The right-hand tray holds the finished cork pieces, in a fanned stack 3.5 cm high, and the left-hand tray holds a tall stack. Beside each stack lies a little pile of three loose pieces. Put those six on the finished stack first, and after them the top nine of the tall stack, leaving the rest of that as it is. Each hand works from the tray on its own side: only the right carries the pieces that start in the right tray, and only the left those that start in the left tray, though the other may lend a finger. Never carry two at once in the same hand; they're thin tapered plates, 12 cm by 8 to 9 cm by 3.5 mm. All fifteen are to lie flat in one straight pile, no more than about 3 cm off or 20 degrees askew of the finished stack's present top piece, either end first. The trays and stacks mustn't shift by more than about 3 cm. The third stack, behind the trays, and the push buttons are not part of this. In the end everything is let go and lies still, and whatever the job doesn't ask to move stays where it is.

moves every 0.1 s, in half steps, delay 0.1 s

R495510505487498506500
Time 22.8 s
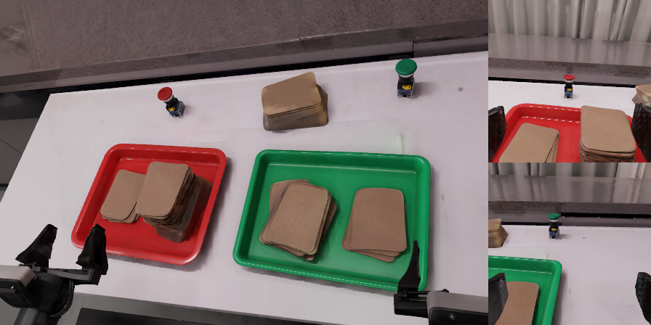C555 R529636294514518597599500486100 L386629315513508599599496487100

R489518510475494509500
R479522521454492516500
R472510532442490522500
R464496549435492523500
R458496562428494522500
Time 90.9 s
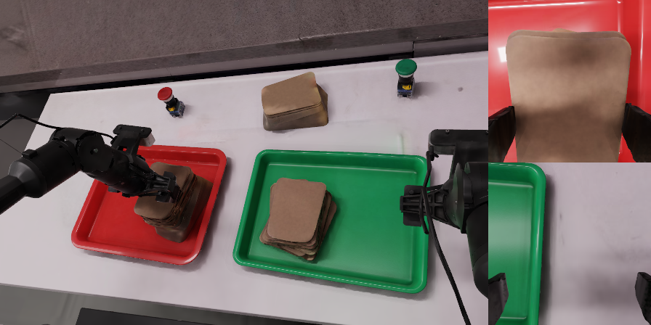C555 R535648311507594535598500481099 L408656340505599515595500469084

L500472502
L500482500
L500490500
L500492502
L500492502
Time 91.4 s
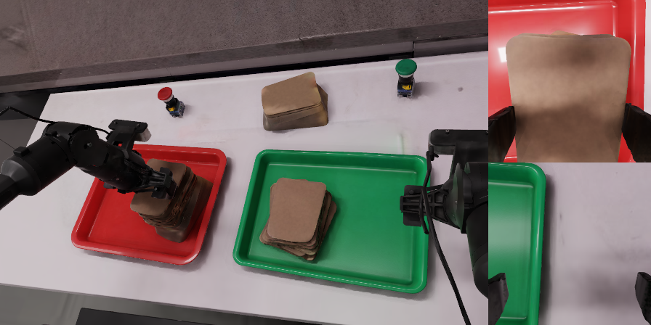C555 R535648311507594535598500481099 L408653340505599515595500469084

L500492502
L498494500
L498496500
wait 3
L524494495
L547490488
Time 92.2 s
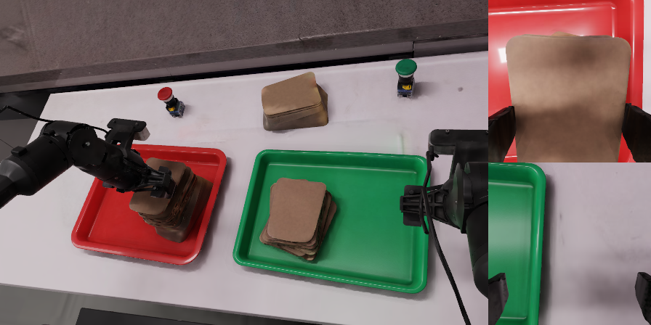C555 R535648311507594535598500481099 L408652340505599515595499470084

L588488476
L617492468
L638498461
L648504457498498502500
L652510457
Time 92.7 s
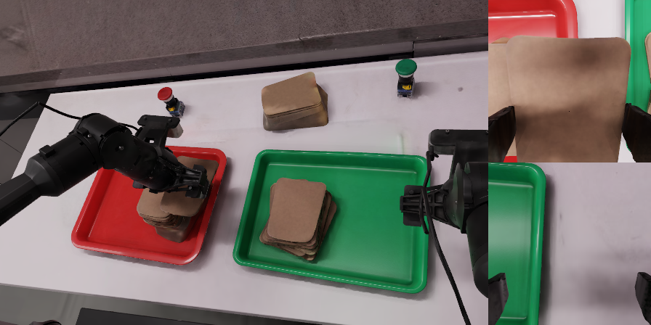C555 R535648311507594535598500481099 L430649335507598516595498470084

L652512457
L646518458
L638522459501498504500
L614528464
L595530471
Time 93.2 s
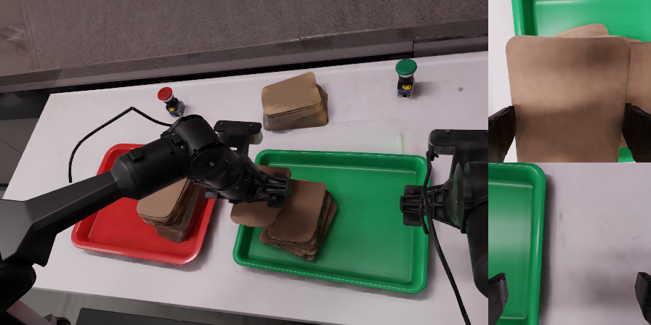C555 R535648311507594535598500481099 L465654326507599515596498472084

L562532481
L537532489
L516522496
L506512499506502499500
L504502501508504497500
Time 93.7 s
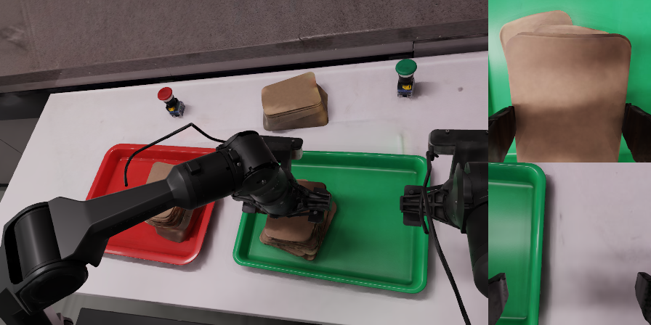C555 R535648311507594535598500481099 L472661323504599513597500474084

L502498500506504499500
L500496498506504499516
L500496498504504499516
L500496498504504501510
L500494498504504501500
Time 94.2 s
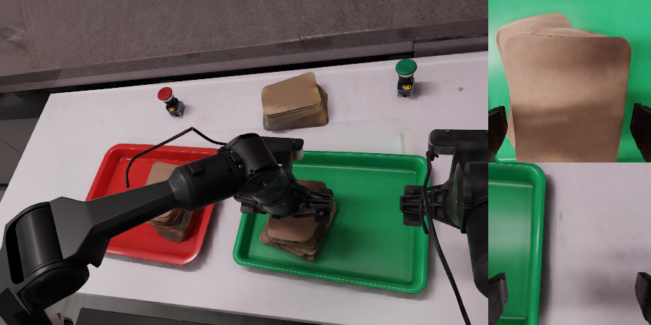C555 R535648311507594535598500481099 L473662323505599514597499474099

L500494498
L498494500
L498494500
L500494500
L500496500
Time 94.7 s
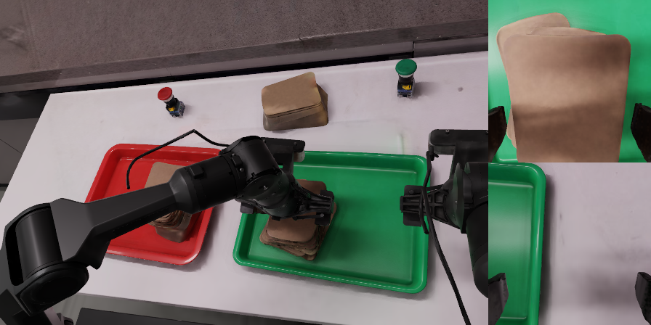C555 R535648311507594535598500481099 L473662323504599516596500473099

hold
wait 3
L488478504
L478456505
L433440515
L392434525498502502500
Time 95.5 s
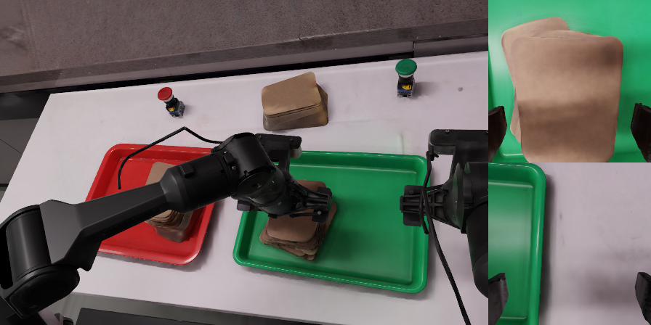C555 R535648311507594535598500481099 L470655323506598517596499472099

L354448536
L336466539496502503500
L330486538
L332498539496504503500
L342510540
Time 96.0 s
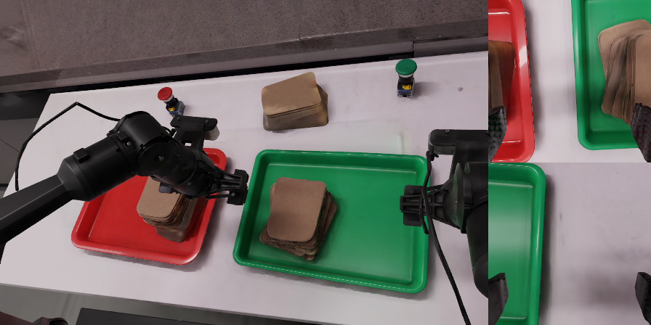C555 R535648311507594535598500481099 L435645331504598517596501471099

L352520541
L378532535
L401538532
L437542525497504496500
L465542521
